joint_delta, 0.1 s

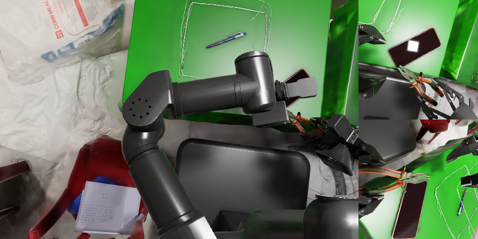R joints 33 -40 9 -143 -7 58 30, 259 -159 84, 33 50 -80, 79 -61 -5, 53. L joints -69 29 -86 -111 75 71 0, 338 -22 142, -1 -36 -93, -99 -13 6, 60. Camera 228 262 1165, 6 0 -100, 0 -100 0

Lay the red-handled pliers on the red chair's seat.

R419474561511497501544460 L434537434443417447370499
